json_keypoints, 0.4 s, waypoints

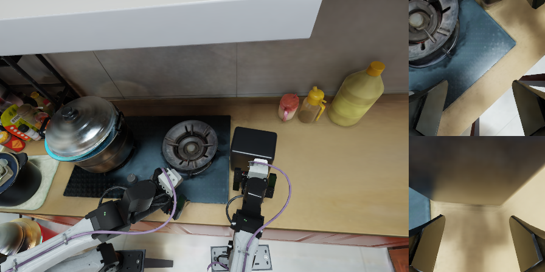R 261 -307 104, 86 -22 -46, -24 -97 0, 87. L 199 -41 191, 56 -61 -57, -75 -66 -2, 87. Camera -22 -211 915, 51 9 -85, -3 -99 -12
{"right": {"points": [157.7, -281.4, 159.0, 274.0, -255.4, 103.7, 247.8, -359.1, 103.4]}, "left": {"points": [132.1, 31.6, 259.0, 158.9, -76.9, 189.9, 238.8, -5.8, 192.3]}}

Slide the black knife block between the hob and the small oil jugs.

{"right": {"points": [155.0, -277.2, 155.6, 269.3, -248.4, 97.7, 245.1, -352.7, 96.9]}, "left": {"points": [131.4, 32.1, 264.2, 159.0, -77.9, 198.0, 238.6, -6.4, 198.6]}}
